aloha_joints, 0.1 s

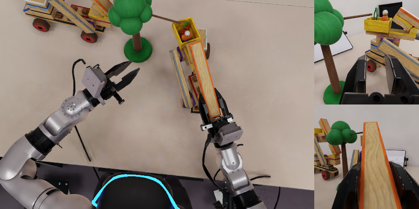R joints -4 -47 17 -21 43 -21 -2, 314 -138 181, 86 39 32, 41 -91 0, 31. L joints -47 67 -39 -14 -72 0 -7, 360 57 208, 69 -72 0, -72 -69 0, 22. Camera 75 -31 917, 27 2 -96, 9 -100 0
[-0.821, 1.166, -0.687, -0.245, -1.260, 0.000, -0.122, 0.26, -0.077, -0.826, 0.298, -0.364, 0.756, -0.361, -0.037, 0.36]

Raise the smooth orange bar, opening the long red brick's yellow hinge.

[-0.821, 1.166, -0.687, -0.245, -1.260, 0.000, -0.122, 0.27, -0.056, -0.811, 0.309, -0.396, 0.714, -0.356, -0.087, 0.00]
